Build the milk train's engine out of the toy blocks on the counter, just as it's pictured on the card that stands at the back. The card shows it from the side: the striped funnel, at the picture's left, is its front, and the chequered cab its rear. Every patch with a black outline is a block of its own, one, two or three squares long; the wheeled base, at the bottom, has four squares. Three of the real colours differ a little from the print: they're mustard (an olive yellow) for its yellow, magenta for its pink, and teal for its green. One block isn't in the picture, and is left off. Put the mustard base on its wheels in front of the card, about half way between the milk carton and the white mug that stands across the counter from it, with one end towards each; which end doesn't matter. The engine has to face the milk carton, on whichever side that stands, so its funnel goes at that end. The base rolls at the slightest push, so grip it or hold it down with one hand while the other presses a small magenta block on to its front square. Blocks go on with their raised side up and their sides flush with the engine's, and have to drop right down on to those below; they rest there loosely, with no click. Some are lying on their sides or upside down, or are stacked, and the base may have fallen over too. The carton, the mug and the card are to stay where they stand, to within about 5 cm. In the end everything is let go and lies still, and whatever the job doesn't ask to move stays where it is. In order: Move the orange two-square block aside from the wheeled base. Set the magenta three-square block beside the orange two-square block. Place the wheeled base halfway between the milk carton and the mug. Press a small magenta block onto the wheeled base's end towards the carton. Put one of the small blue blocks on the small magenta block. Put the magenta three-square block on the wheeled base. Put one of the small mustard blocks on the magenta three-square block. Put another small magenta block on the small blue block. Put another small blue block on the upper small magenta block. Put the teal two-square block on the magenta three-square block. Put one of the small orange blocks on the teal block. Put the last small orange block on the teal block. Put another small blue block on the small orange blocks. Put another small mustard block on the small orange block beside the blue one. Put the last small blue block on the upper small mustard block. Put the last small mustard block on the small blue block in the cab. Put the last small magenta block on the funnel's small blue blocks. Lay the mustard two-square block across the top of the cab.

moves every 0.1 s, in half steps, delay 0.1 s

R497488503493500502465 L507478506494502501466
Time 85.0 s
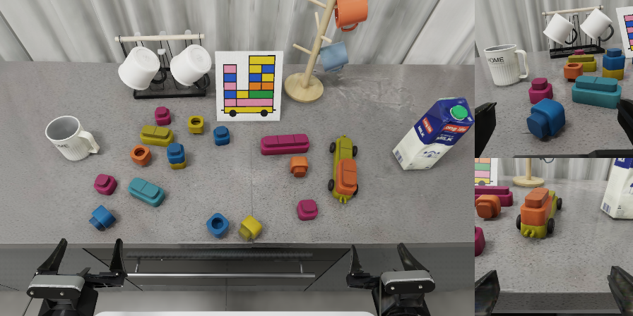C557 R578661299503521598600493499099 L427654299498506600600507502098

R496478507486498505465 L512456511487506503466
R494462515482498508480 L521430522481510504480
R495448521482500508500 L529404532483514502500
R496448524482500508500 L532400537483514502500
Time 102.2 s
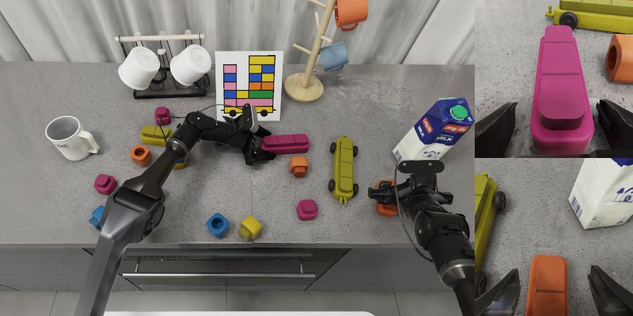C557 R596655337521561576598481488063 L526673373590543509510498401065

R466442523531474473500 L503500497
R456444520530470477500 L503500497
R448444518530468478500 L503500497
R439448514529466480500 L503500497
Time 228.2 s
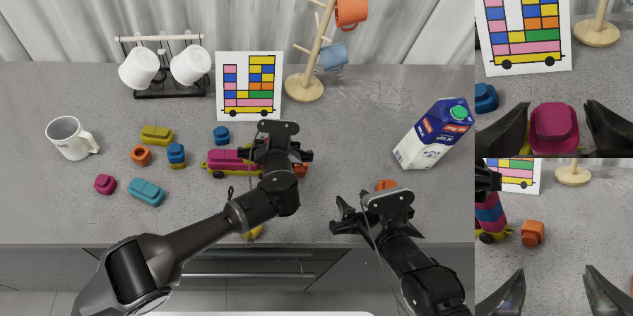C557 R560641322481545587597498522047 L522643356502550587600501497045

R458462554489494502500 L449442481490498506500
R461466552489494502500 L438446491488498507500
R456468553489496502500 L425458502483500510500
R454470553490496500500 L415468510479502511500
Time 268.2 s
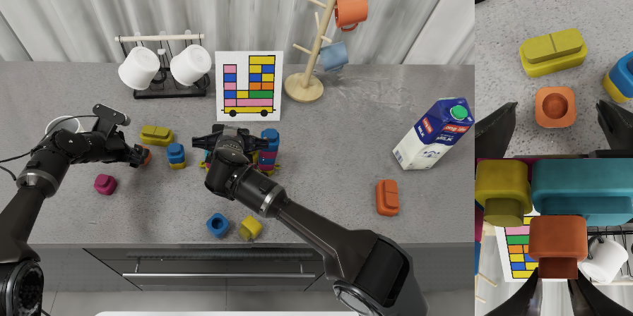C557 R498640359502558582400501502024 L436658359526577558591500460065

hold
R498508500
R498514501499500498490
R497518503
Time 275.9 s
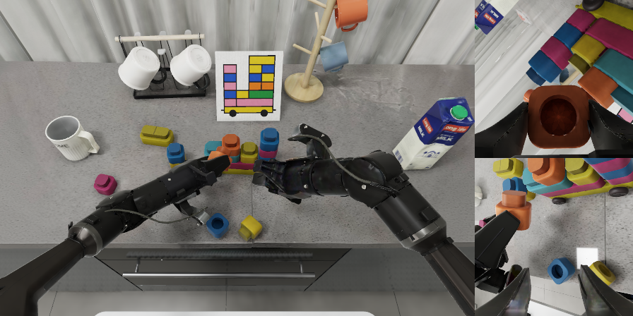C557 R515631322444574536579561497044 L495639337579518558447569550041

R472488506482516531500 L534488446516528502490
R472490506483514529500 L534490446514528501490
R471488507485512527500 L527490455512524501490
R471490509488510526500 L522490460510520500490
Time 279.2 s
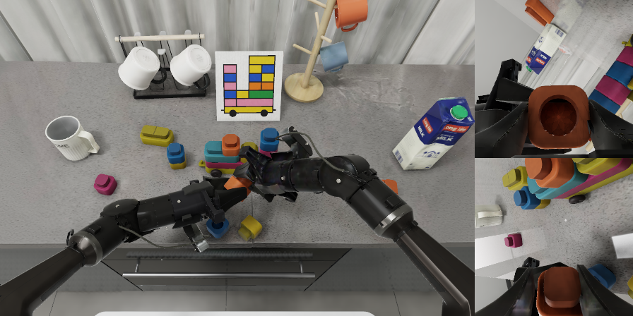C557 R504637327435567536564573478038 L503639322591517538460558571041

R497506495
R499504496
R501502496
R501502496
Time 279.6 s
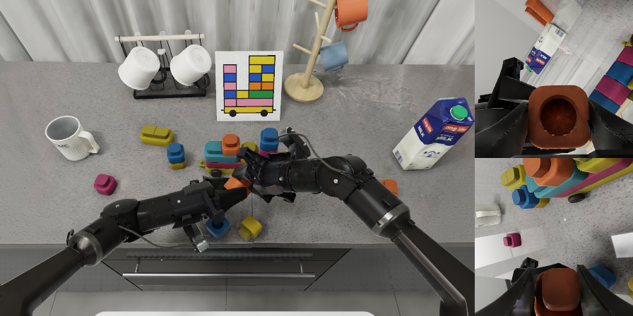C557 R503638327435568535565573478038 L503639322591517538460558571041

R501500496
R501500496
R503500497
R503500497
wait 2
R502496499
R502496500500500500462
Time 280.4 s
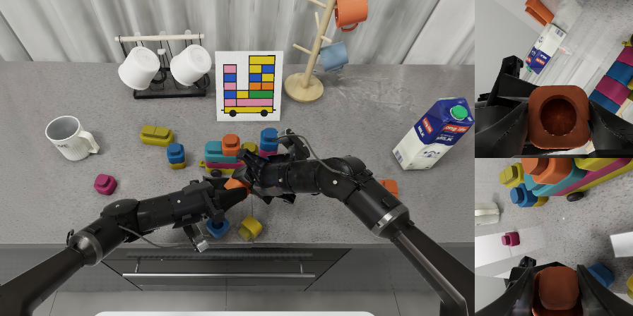C557 R504638327436568535565573478038 L503639322591517538460558571041

R500498500500500500462
R500498500500500500475
R500500500500500500476
R500500500500500500476
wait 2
L500500500500500500524
L500500500500500500524
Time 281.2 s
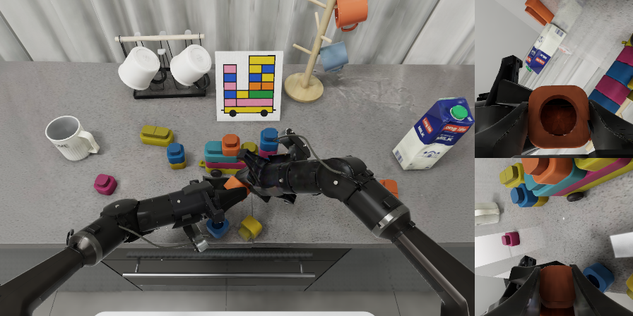C557 R504638327436568535565573478025 L503639322591517538460558571044

L500500500500500500520
hold
hold
hold
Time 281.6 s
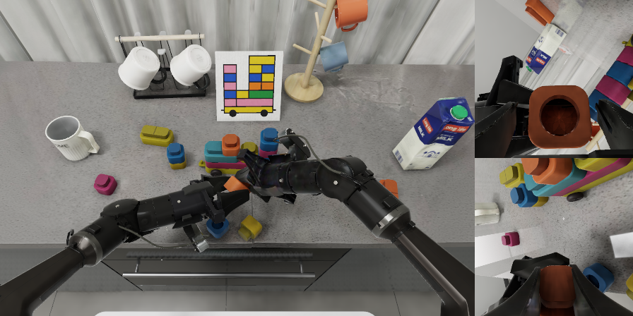C557 R504638327436568535565573478025 L504639322591517538460558571064

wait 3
L477494494
L454488487
L433480488495492495500
L426476492488484491500
L436476509481474485500
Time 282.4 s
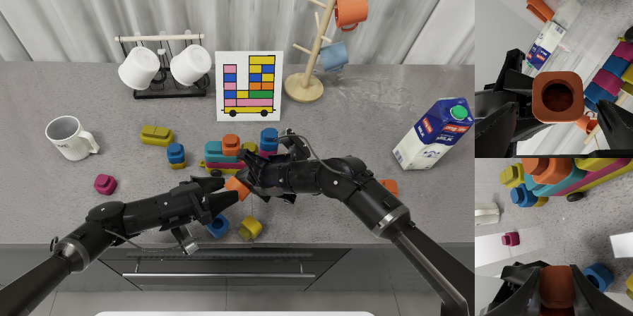C557 R504638327436568535565573478025 L495636320590515540460560569064

L447478524474468481500
R498506501501498494490 L452482536470464478500
R495512503503496486490 L450484545469460476500
R490522508504494476490 L447488547467460475500
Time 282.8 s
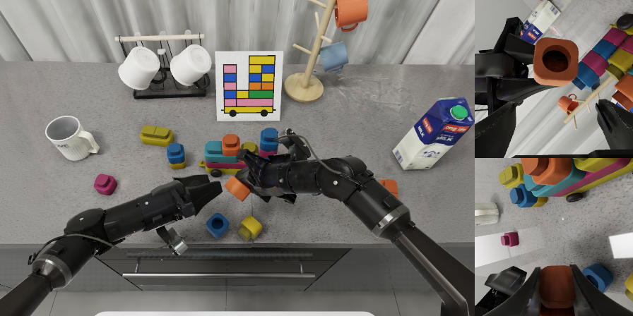C557 R504639327437569535567571480025 L488631323585511552458573554064

R487530511506492468490 L445488546467460474500
R488534516507492463490 L444490542468460472500
R491532518510492459490 L445490538468460472500
R492524523514492458490 L444492534468462470500
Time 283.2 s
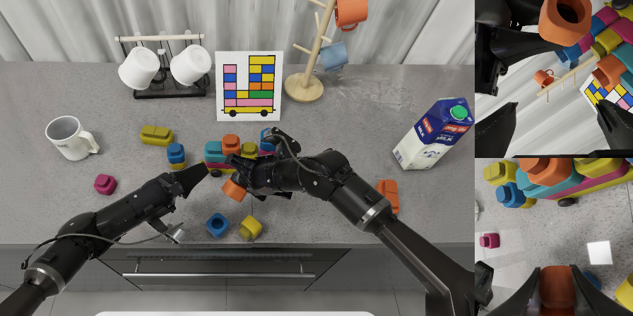C557 R501643328448578535580559487025 L481628329574508567461586533064

R493516527518494459490 L445494532468464470500
R496504534522496462490 L444498528471466468500
R497496536524498463490 L444500526471466468500
R500486541528502462490 L445502522471468466500
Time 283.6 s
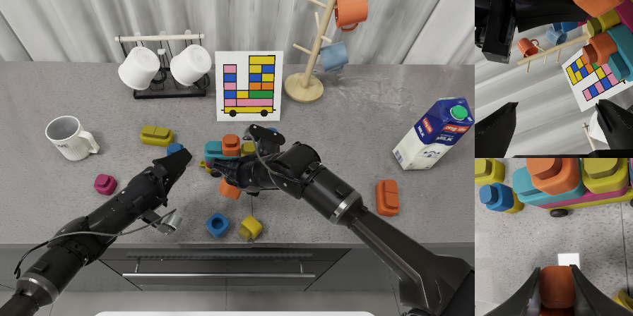C557 R498644332463583541590542496025 L473627332562507578472595513064

R504480544532504462490 L446502518471468466500
R505470547535506465490 L447502514471470466500
R507464547535506465490 L450504512472472464500
R506460545536508470490 L453506509474474465500
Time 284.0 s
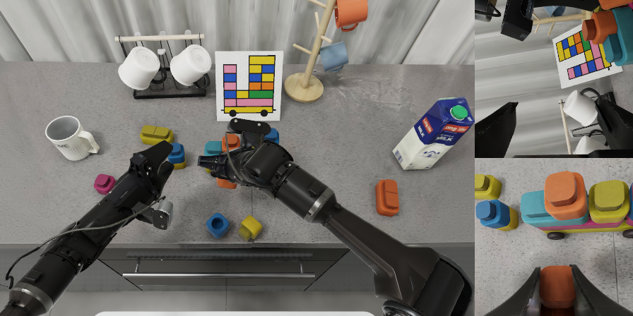C557 R496642338477581553596526502025 L465626334550508586491600496064

R506458543536510472490 L453508505474474465500
R505456540537512474490 L454510503474476465500
R505452538539512476490 L456510502474476463500
R506450536538514478490 L459512500476476463500
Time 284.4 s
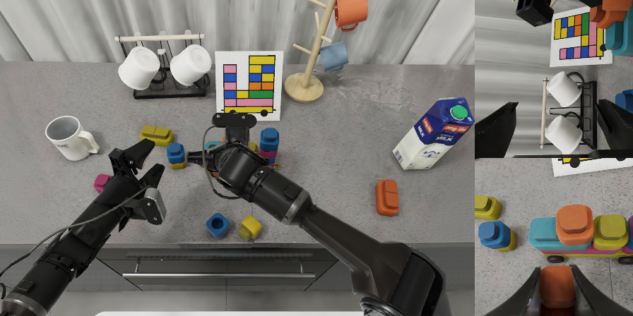C557 R493638342487574565599515503025 L458627334539512591514597482064

R506448534540514481490 L459514498476476463500
R507448531539514483490 L462516495476478463500
R507448529539512483490 L465516493476480463500
R506446526541512485490 L467518492478480464500
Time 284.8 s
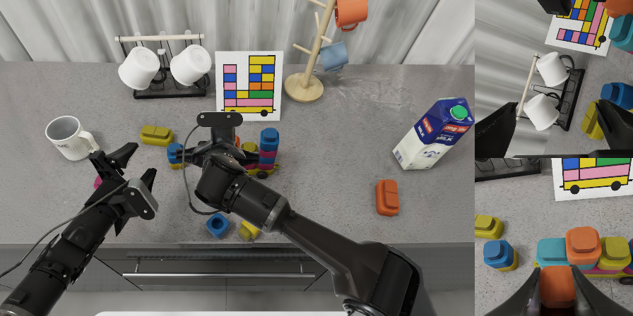C557 R489635345493565576600508502025 L452629333530516594539588472064

R505444524540512487490 L469518492478480464500
R503444521540512489490 L471520491477480466500
R504444519538512489490 L472522489478480464500
R506444518538510489490 L474522488478480464500
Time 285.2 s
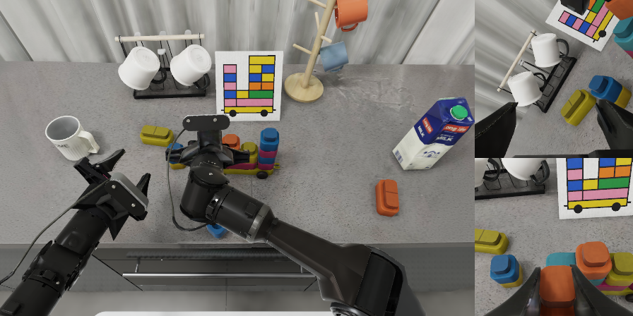C557 R485633346496555583600505502025 L448632331522523595561573468064

R508444516537510491490 L476522488478480464500
R512450519533510492490 L479524487480482464500
R515456522531510493490 L479524485480482464500
R519462523527510492490 L481526483479482466500
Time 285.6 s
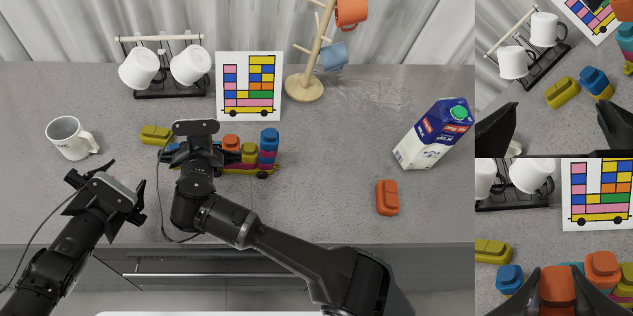C557 R482633347498548588600502502025 L444636327518530594580552468064

R521464524524510494490 L483526484477482466500
R521466522522510493490 L486526482477482466500
R521468522520510493490 L488526483479482466500
R524464520520510493490 L490520489487488478500
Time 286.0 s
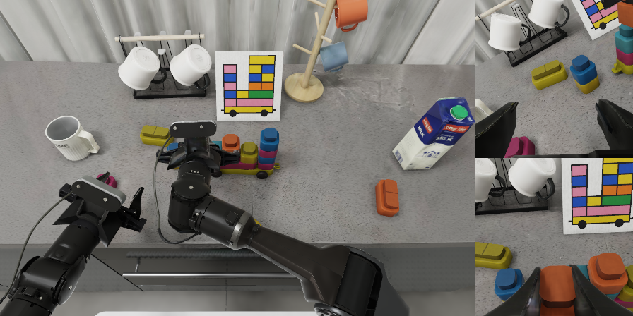C557 R481635348499546589600501501025 L443640323516539591592527472064

R524462518520508495490 L492518492488490483500
R526458519520508495490 L494516492489490485500
R527460517520510495490 L494516492489490487500
R529462517518510494490 L493514496490492491500
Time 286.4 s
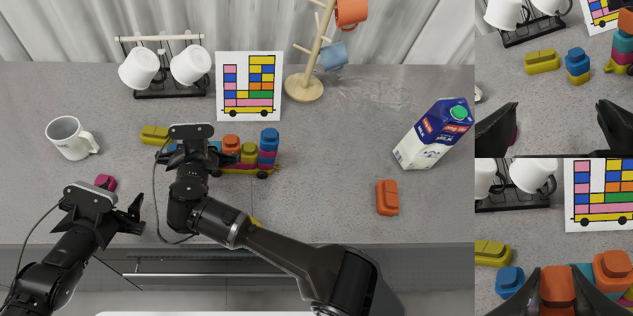C557 R480636349498547589600502501025 L443643320516543589597511477064

R529464517516510494490 L490514498491494494500
R529468515516510494490 L493514496493494496500
R529470515514510495490 L495514497491494494500
R528470513514510495490 L492514498491494496500
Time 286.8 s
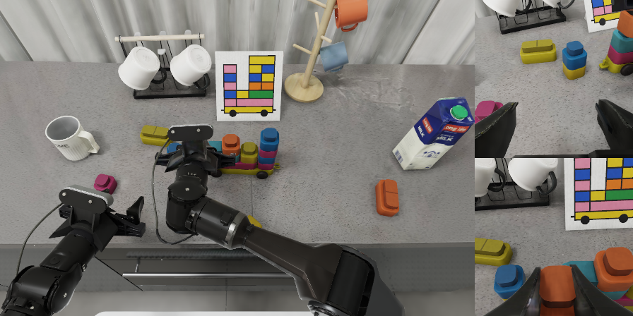C557 R480638349499547588600502501025 L443644318517546587598501480064

R530466513514510495490 L491510502495496503500
R529462515515510496490 L491506504499498506500
R531458516515508496490 L490504508500500508500
R531456516518508494490 L490504508502500511500
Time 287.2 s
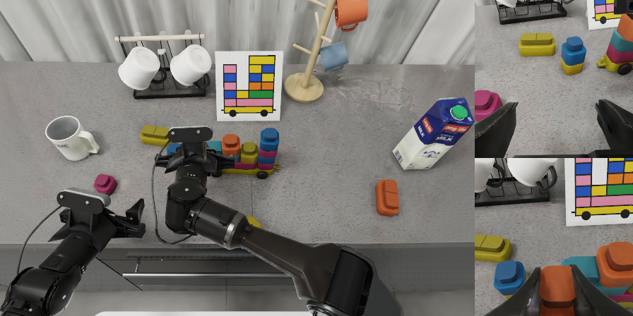C557 R480640349499549587600502501025 L443645317518548586598497482064

R531456516518510494490 L490504508502500511500
R533456516518510494490 L490504508500500510500
R532458514516510494490 L492502508502500511500
R526462512514506495490 L494502507500500508500
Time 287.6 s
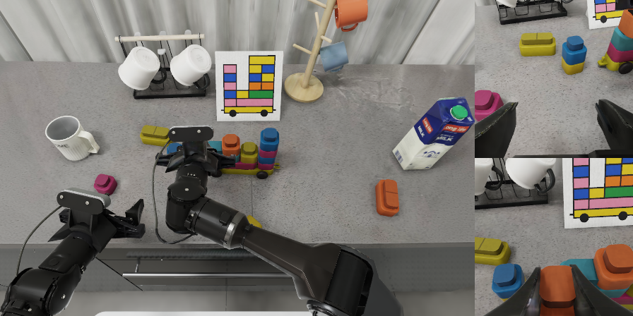C557 R481638350501546589600501498025 L443645318517548586598499481064

R517470508511504497490 L497502505
R509482504507502498490 L499500506
R504494501 L501496504
L501496502
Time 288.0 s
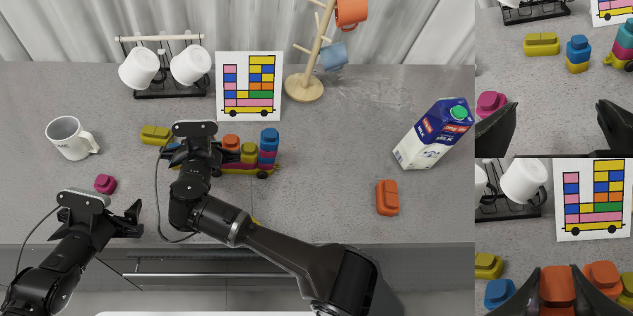C557 R483634351503542591600500497025 L442646318515548586598502482064

L501494502
L501494502
L501496502
hold
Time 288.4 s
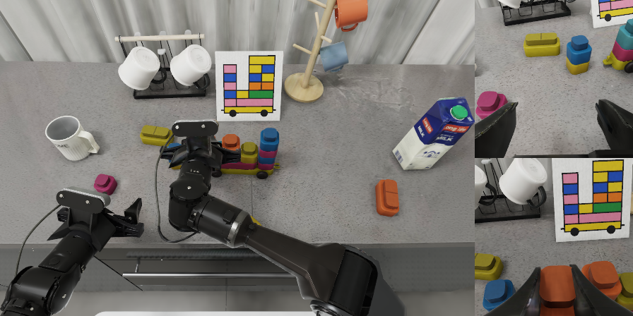C557 R483634351503542591600500497025 L442645318515548587598501482064

hold
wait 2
R501510515
R502520527
R500520527
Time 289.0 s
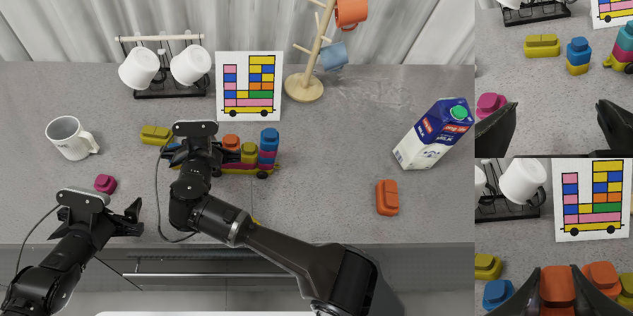C557 R484634352504542591600500496025 L442645318515548587598501482064

R499526529498498500490
R495526528
R496524526
R496522524
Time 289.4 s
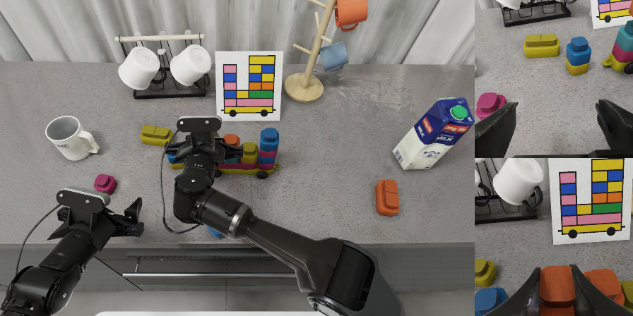C557 R485637356504542591600500496025 L442645318515548587598501482064

R495520519498496500490
R496518517
R499520512
R502522507500498502490
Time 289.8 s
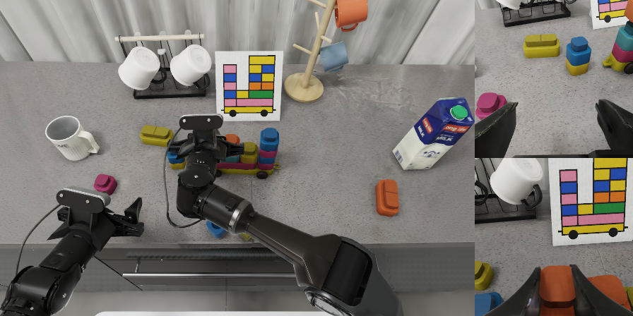C557 R486639358504543590600499496025 L442645318515548587598501482064

R501520502
R500508502
R499498504
R499492504
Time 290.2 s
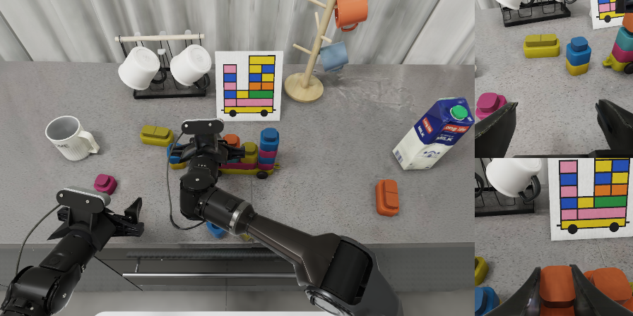C557 R486643358504543590600498497025 L442645318515548587598501482064

R501492502
R500494502
R500494502
R500494502
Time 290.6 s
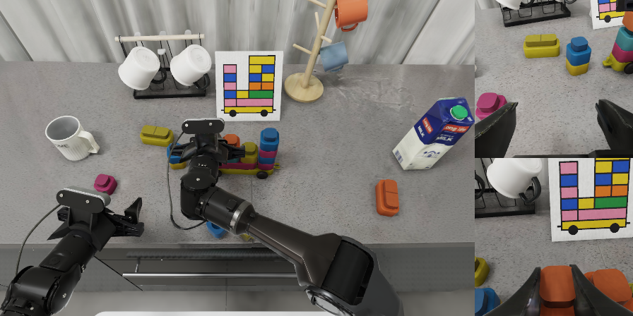C557 R486642359503543590600499497025 L442645318515548587598501482064

R500496502
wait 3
R498506501
R498512501
R497516503499500498490
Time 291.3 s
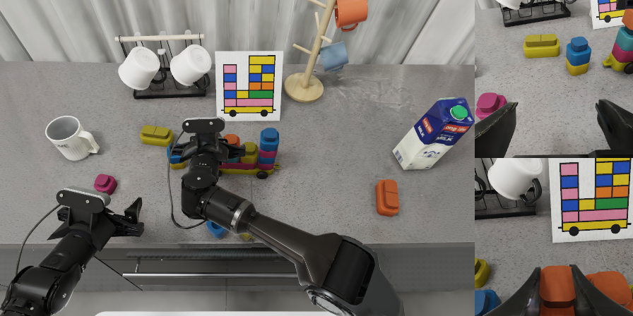C557 R486642359502543590600500497025 L442645318515548587598501482064

R499522504
R501526502
R502530500499500498490
R502526500
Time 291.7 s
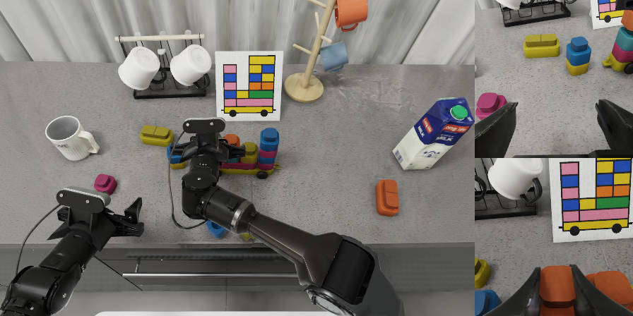C557 R486643359502543590600500497025 L442645318515548587598501482064

R500518500
R500512500
R502510500
R502510500
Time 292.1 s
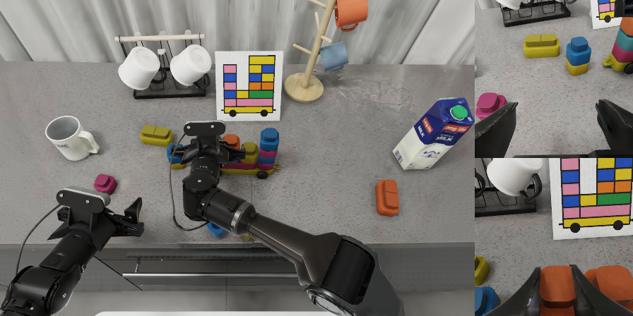C557 R486645359502543590600500498025 L442645318515548587598501482064

R502510500
R500508500
R500508500
R500506500
R500506500
R500504500
hold
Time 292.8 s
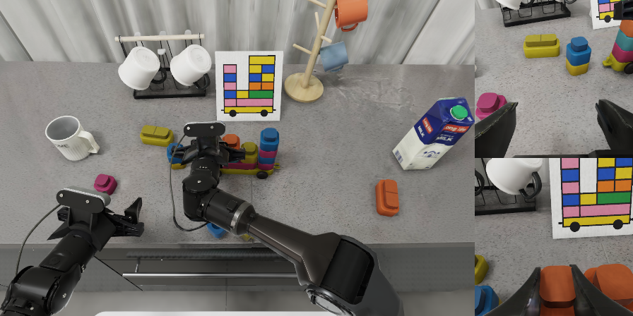C557 R486645359502543590600500498025 L442645318515548587598501482064

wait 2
R500500500500500500514 L518502500502508500500
R500500500500500500509 L534504502502514499500
R500492500500500500506 L559510502505522497500
R500484500 L574516500505528495500
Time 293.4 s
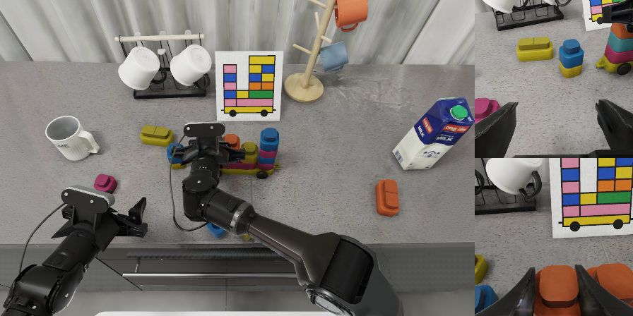C557 R486645359502543590600500498034 L447645319521546586597502475064

R499468487 L584518494506530493500
R498454473 L587518490506532493500
R498462473 L558512491504520493500
R521458464490502506500 L557510487504520493500
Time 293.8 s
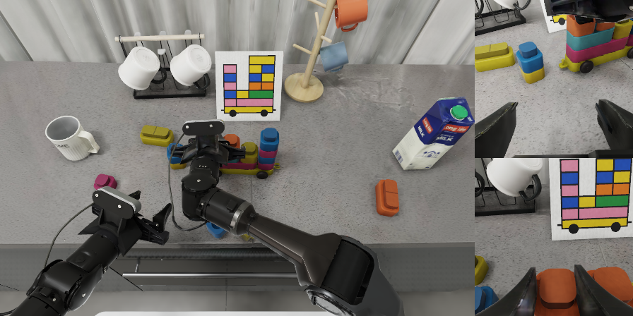C557 R486642357503543590600498498034 L460649318537544582591501458064

R541456457482504508500 L564510483506522493500
R567468454470504511500 L572514474506526493500
R580482458464504514500 L571512472506526493500
R558498473471504509500 L546508480503516495500
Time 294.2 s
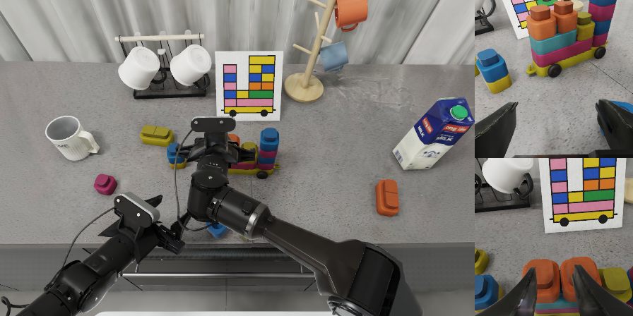C557 R495636351503554584600503495034 L471651315550540577584500446064

R553504470470500511513 L540506481503514495500
R553510459466498514513 L544508478504514493500
R557508444460494519507 L548510473506516493500
R554502437459494525500 L543510474505516495500
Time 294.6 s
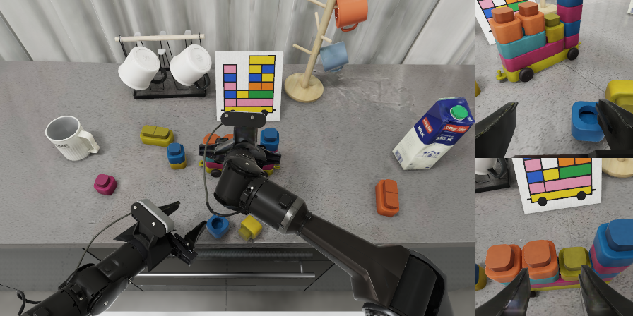C557 R506636345501568574599509491046 L480652311558538572578499437064

R544502428460490527500 L533512483505510495500
R535502424462488530500 L524516494503506495500
R524502419465484533500 L517516498
R514502417467484533500 L513514499
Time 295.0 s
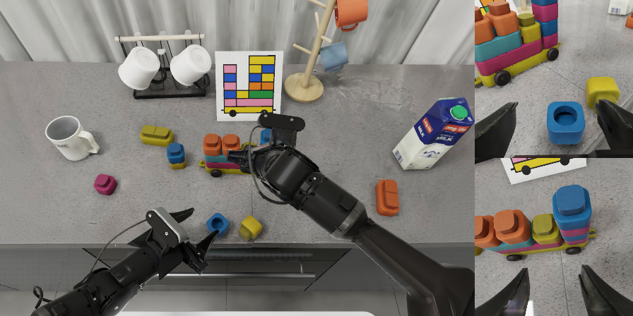C557 R517633333489580559597520491046 L485656310563536569574500433064

R498504440475486527500 L507506498
R489504446479486526500 L502504499
R483504451480486524500 L500502500500500498500
R481504450482486524500 L500502500
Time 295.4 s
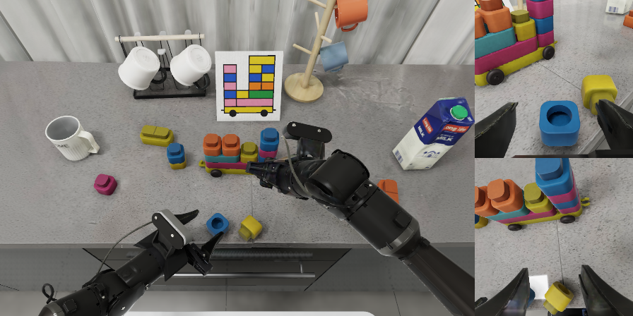C557 R522631323478584550595530492046 L487657310563535569574499433064

R476504461484488523500 L499502498
R473506469485488521500
R469508474485490519500 L496498499
R469508476487490518500 L497498497
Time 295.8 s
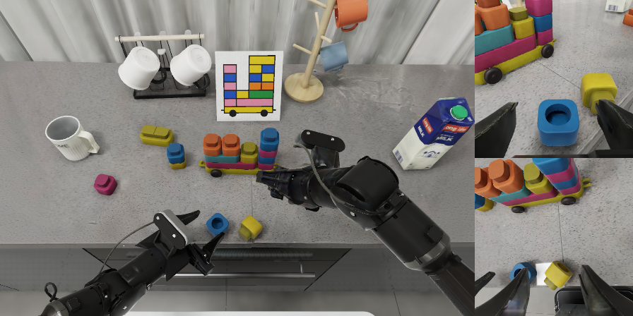C557 R524630317471585545594535494046 L487658310563536569574499432064

R468508478487490518500 L497498497
R467506482487492518500 L497498497
R465506481487492518500 L497498497
R465508481487492518500
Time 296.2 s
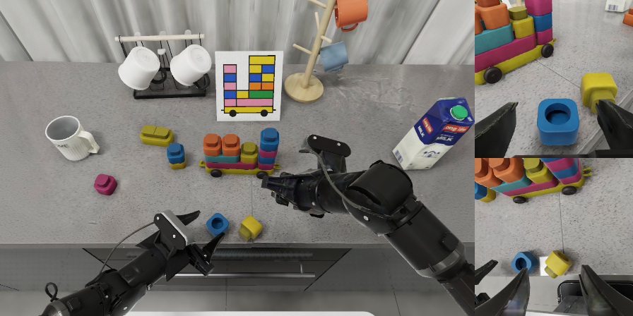C557 R525630314468585542593537494046 L487658309563536569574500432064

R464508485490492516500
R463508493490492514500 L500496500
R461508499490494514500 L500496500
R461510501490494514500 L500496500
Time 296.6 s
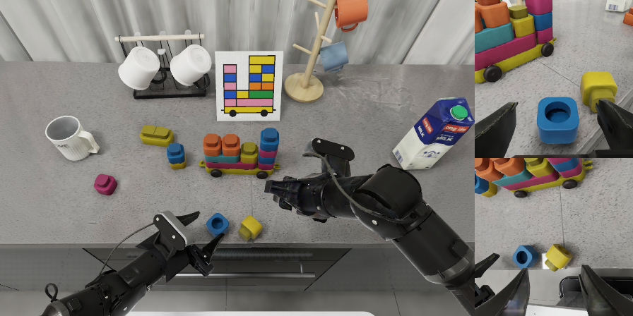C557 R525630312467585541592539495046 L487659309563535569574499433064

R459510500492494515500
R459510500493494513500
R463508501493496511500
R471508501494496509500
